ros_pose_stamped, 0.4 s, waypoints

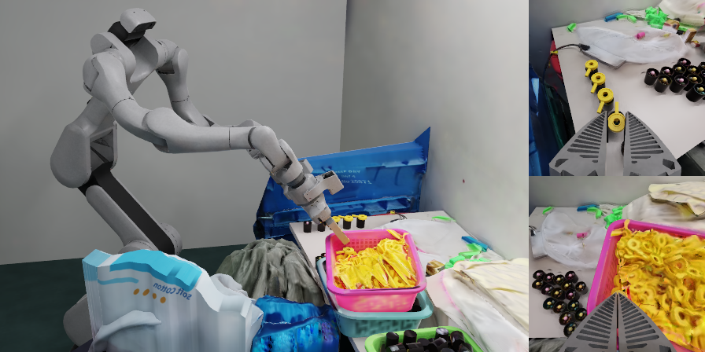R 761 -149 151, 51 31 -80, 50 -86 -1, 0. L 594 198 54, 66 5 -75, 8 -100 0, 29. Camera 1068 -1665 907, -32 88 -34, 94 34 0
right_pose: {position: {x: 0.7607, y: -0.1495, z: 0.1507}, orientation: {x: -0.916, y: -0.247, z: -0.304, w: 0.086}}
right_gripper: {position: 0.0000}
left_pose: {position: {x: 0.5944, y: 0.1979, z: 0.0544}, orientation: {x: -0.935, y: -0.035, z: -0.353, w: 0.014}}
left_gripper: {position: 0.0286}

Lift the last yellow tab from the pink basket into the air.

right_pose: {position: {x: 0.7687, y: -0.1475, z: 0.1450}, orientation: {x: -0.914, y: -0.252, z: -0.308, w: 0.081}}
left_pose: {position: {x: 0.5964, y: 0.1989, z: 0.0544}, orientation: {x: -0.934, y: -0.035, z: -0.354, w: 0.015}}
left_gripper: {position: 0.0224}
